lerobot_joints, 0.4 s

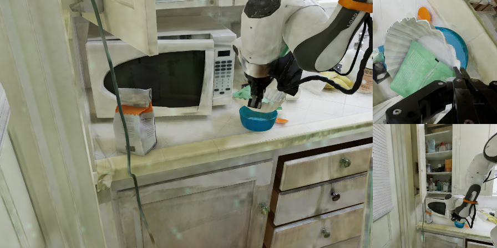R joints -20 -5 9 -155 -60 150 36, 406 -139 108, 10 -49 -87, -9 87 -49, 2. Camera 178 677 520, 43 -75 -50, -87 -49 0
{"j1.pos": -19.9, "j2.pos": -4.9, "j3.pos": 8.5, "j4.pos": -154.7, "j5.pos": -60.0, "j6.pos": 149.6, "j7.pos": 35.5, "grip.pos": 3}

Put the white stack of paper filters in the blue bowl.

{"j1.pos": -20.7, "j2.pos": -0.8, "j3.pos": 8.0, "j4.pos": -153.5, "j5.pos": -65.9, "j6.pos": 152.1, "j7.pos": 42.0, "grip.pos": 0}
